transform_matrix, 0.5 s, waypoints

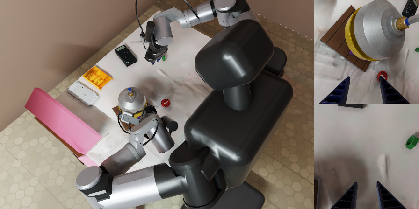R 496 -237 138, 28 -7 -96, -17 -98 2, 31. L 332 48 166, 60 -33 -73, 25 -79 56, 46. Camera -42 415 1153, 32 -39 -86, -78 -62 -1
right matrix: 0.943 -0.172 0.284 0.496 -0.159 -0.985 -0.069 -0.237 0.291 0.020 -0.956 0.138; gripper: 0.031
left matrix: 0.761 0.246 0.600 0.332 0.518 -0.789 -0.332 0.048 0.392 0.564 -0.727 0.166; gripper: 0.046

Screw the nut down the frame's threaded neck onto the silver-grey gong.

right matrix: 0.743 -0.612 0.271 0.525 -0.578 -0.791 -0.204 -0.361 0.339 -0.005 -0.941 0.071; gripper: 0.029
left matrix: 0.605 0.708 0.364 0.338 0.796 -0.528 -0.295 0.008 -0.017 0.468 -0.883 0.186; gripper: 0.048
